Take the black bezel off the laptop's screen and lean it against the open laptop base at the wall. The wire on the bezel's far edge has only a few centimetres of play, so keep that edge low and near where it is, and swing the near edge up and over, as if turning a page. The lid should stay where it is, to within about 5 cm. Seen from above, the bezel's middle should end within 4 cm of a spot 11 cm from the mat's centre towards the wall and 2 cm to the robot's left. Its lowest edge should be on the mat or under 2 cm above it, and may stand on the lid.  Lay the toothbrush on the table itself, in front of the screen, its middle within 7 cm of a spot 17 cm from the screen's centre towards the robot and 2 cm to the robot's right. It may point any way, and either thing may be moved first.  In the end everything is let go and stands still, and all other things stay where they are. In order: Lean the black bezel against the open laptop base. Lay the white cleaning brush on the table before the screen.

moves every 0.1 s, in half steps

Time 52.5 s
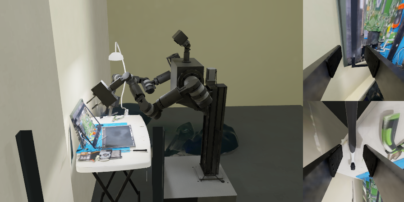C520 R411711755479595476574500433037e491653793 L400652657421561495561579502042e493639611 E500546

R500510500
R500516500
R500510500
R500502500500500498495
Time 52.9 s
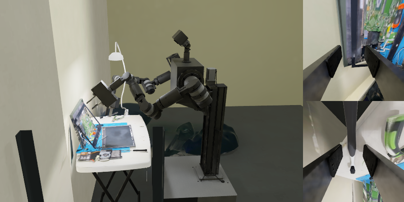C520 R411714755479595476574500433035e491654793 L400652657421561495561579502042e493639611 E500546

R500500500500500498495
R500500500500500500492
R500498500500500500492
R500498500500500500492
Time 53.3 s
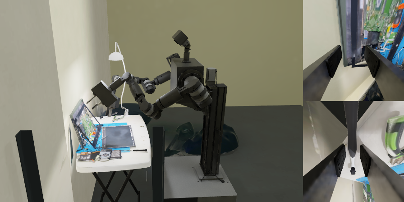C520 R411714755479595477574500433023e491653793 L400652657421561495561579502042e493639611 E500546

R500500500500500500492
R500500500500500500492
R498498500500500500492
R500498500500500500494
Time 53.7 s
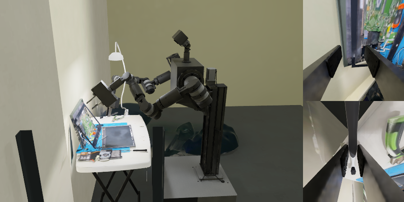C520 R411714755479595477574500433015e491653793 L400652657421561495561579502042e493639611 E500546

R500498500500500500494
R500500500500500500495
R500500500500500500506
R500486500
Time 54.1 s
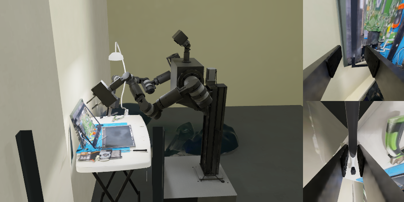C520 R412714755480595477574500433015e490653793 L400652657421561495561579502042e493639611 E500546

R500474500
R498476500
R498476500
R500472500
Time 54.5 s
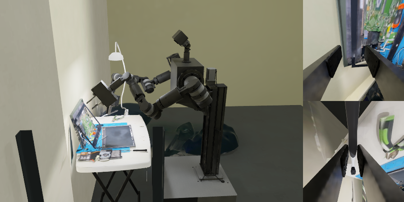C520 R412709755480595477575500433015e490651793 L400652657421561495561579502042e493639611 E500546

R500476500
R500488500
hold
hold
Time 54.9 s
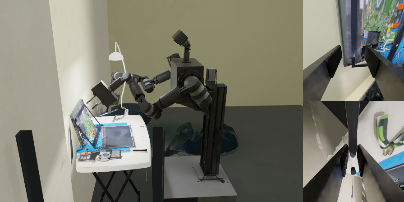C520 R412707755480595477575500434015e489651793 L400652657421561495561579502042e493639611 E500546

hold
R506490506
R511482513
R513482515
R515482515500500502500
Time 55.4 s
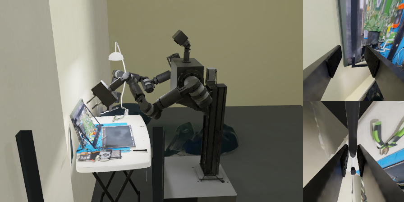C520 R414703757479595477575500434015e490652795 L400652657421561495561579502042e493639611 E500546

R515482515
R513482517
R511484513498500500500
R513486511
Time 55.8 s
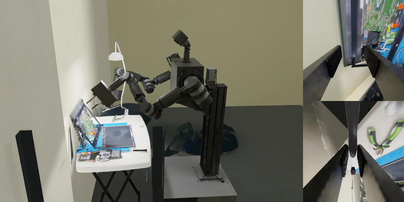C520 R417699760479595476575500434015e491654799 L400652657421561495561579502042e493639611 E500546

R515484513
R515482515500500502500
R515482515
R515482515
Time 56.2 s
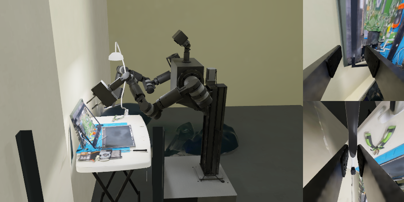C520 R420695763478594476575500434015e492655801 L400652657421561495561579502042e493639611 E500546

R515482513498500500500
R513486511
R515486511e508512498
R519486509e510514497
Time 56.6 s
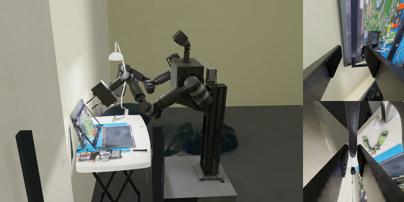C520 R423692766478594475574500433015e493657803 L400652657421561495561579502042e493639611 E500546

R521486509498500502500
R521486511
R521488511
R521486509
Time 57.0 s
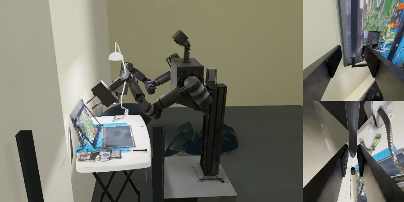C520 R428689767477594474575500434015e495659804 L400652657421561495561579502042e493639611 E500546

R521486509
R521488509498498502500
R524490505
R526492506
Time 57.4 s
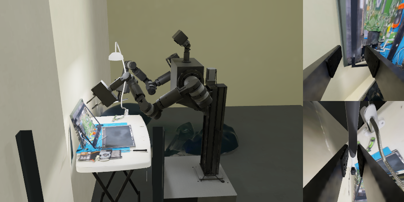C520 R433687769477593473575500434015e497661806 L400652657421561495561579502042e493639611 E500546

R526490506
R526490506
R526492506500498502500
R526492506
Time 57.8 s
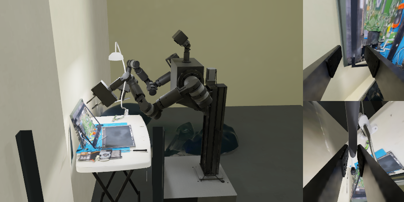C520 R439685770476593473576500435015e499663806 L400652657421561495561579502042e493639611 E500546

R520492505
R520494501e507508490
R524494497498498500500e509510489
R526494496
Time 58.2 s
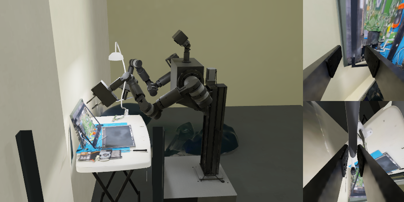C520 R444683771476593472576500435015e500665806 L400652657421561495561579502042e493639611 E500546

R528496496500496500500
R528496496
R526496498500498500500
R526496498498496500500
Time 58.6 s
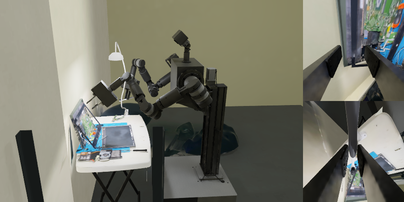C520 R450683770477593471578500437015e502667805 L400652657421561495561579502042e493639611 E500546

R518496497
R518498493500498500500
R523498491500496502500e507502512
R525500489e507502516
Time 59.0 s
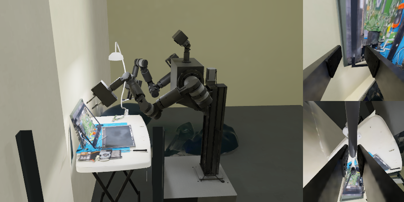C520 R455682768477593470579500439015e503668805 L400652657421561495561579502042e493639611 E500546

R527500490500496500500
R527500490500494498500
R525500489
R525500489500496500500
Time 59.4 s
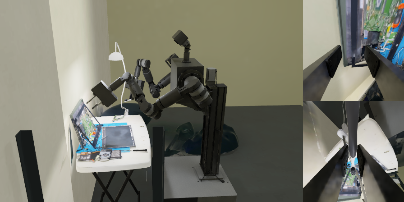C520 R460682766478593469581499441015e504669806 L400652657421561495561579502042e493639611 E500546

R523498489e505500516
R519500487500496500500e503496518
R519502485502494500500
R519502481500494500500
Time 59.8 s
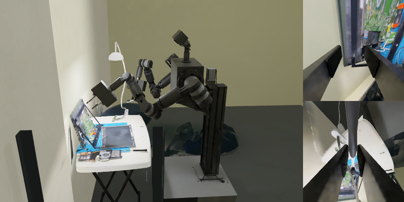C520 R464683763479593469583500444015e505669807 L400652657421561495561579503042e493639611 E500546

R519502481500494500500
R521502481500494500500e504500508
R521504481e503498512
R519504483500494500500
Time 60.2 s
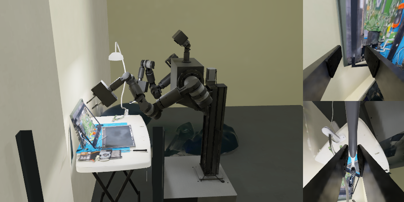C520 R469683759481593468585499447015e506670807 L400652657421561495561579503042e493639611 E500546

R511500489
R507502486
R509504477500496500500
R510506475502494500500e496496502
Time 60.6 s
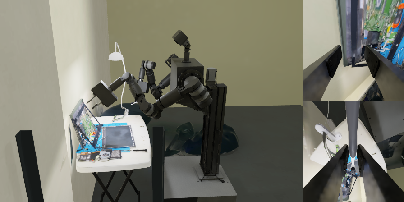C520 R471684755482593468587499450015e506670805 L400652657421561495561579503042e493639611 E500546

R510506475502494500500e496494504
R510504475500494500500
R510504475500494500500
R510506475500494500500
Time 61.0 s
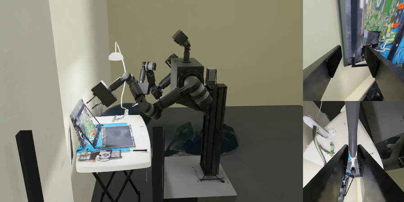C520 R473686749483593467589500454015e505670804 L400652657421561495561579503042e493639611 E500546

R505504484
R503502482500496500500
R503504476500494500500
R504506474
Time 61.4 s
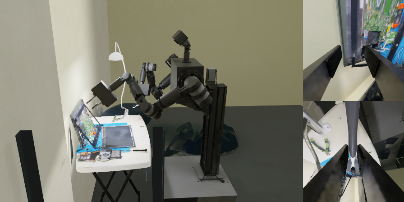C520 R474686745484593467590500457015e505670802 L400652657421561495561579503042e493639611 E500546

R504506474500496500500
R504506472502494500500
R504506472502494500500
R506506474500494500500
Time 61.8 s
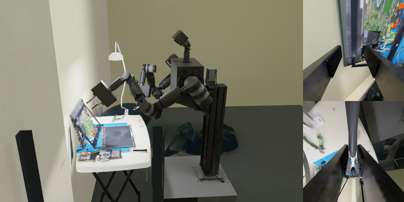C520 R475688739486593467592500461015e505670799 L400652657421561495561579503042e493639611 E500546

R504506474500494500500
R504504474500494500500
R504504474e503502476
R504506474500496500500e503502476
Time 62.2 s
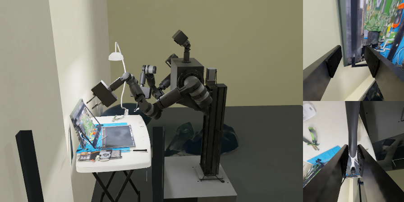C520 R476689733487593466593500464015e505670795 L400652657421561495561579503042e493639611 E500546

R506506472500494500500
R504506472500494500500
R504506474500494500500
R504506474500494500500
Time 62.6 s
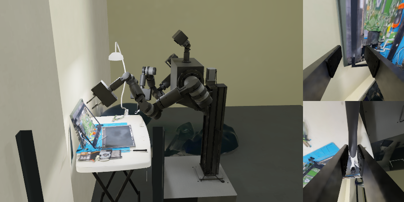C520 R477691728489593466595500469015e505670792 L400652657421561495561579503042e493639611 E500546

R504504474500494500500
R504504474502494500500
R504506474
R504506472500496500500
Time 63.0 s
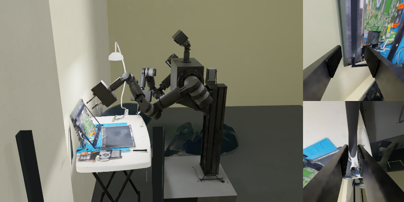C520 R478693722490594466596500472015e505669789 L400652657421561495561579503042e493639611 E500546

R504506472500494500500e490488497
R504506474500494500500e486486499
R504506474500494500500
R504504474500494500500
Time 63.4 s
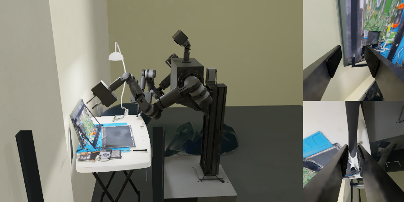C520 R478694716491594466597500476015e503667788 L400652657421561495561579503042e493639611 E500546

R504504474
R502506474500496500500
R502506474500494500500e484482497
R502506474502494500500e480478501
